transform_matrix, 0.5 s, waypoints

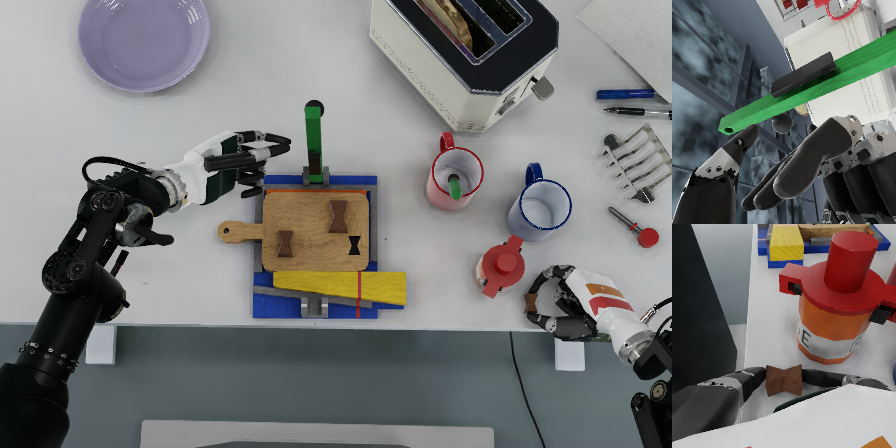R 342 -305 23, 6 85 -53, 100 -7 0, 24, tips -50 108 195, -57 155 213, -54 106 159, -75 108 152, -95 111 146. L 522 39 153, 44 -87 21, 47 3 -88, 43, tips 34 105 189, 38 179 197, 42 129 142, 58 138 132, 77 145 123. Camera 166 -37 1260, 22 1 -97, 3 -100 0
right matrix: 0.033 0.998 0.058 0.342 0.527 -0.067 0.847 -0.305 0.849 0.003 -0.528 0.023; gripper: 0.024; thumb: -0.050 0.108 0.195; index: -0.057 0.155 0.213; middle: -0.054 0.106 0.159; ring: -0.075 0.108 0.152; little: -0.095 0.111 0.146
left matrix: -0.764 0.470 0.441 0.522 -0.488 0.026 -0.873 0.039 -0.422 -0.882 0.209 0.153; gripper: 0.043; thumb: 0.034 0.105 0.189; index: 0.038 0.179 0.197; middle: 0.042 0.129 0.142; ring: 0.058 0.138 0.132; little: 0.077 0.145 0.123

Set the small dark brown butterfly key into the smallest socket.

right matrix: 0.034 0.998 0.058 0.342 0.527 -0.067 0.847 -0.305 0.849 0.002 -0.528 0.023; gripper: 0.000
left matrix: -0.754 0.366 0.546 0.538 -0.603 -0.055 -0.796 0.037 -0.262 -0.929 0.262 0.165; gripper: 0.042; thumb: 0.034 0.106 0.189
